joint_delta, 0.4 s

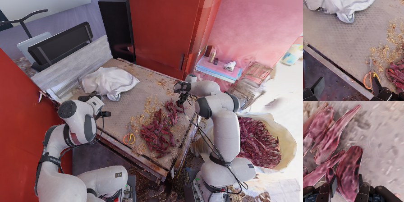R joints 4 44 -3 -91 15 126 -47, 659 -264 47, -13 17 -98, 60 -77 -21, 42. L joints 8 -63 3 -163 -2 128 10, 354 360 401, 49 0 -87, 0 -100 0, 89. Camera -114 67 1093, 63 -4 -78, -7 -100 -1

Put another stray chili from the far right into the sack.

R501448497491489457512501
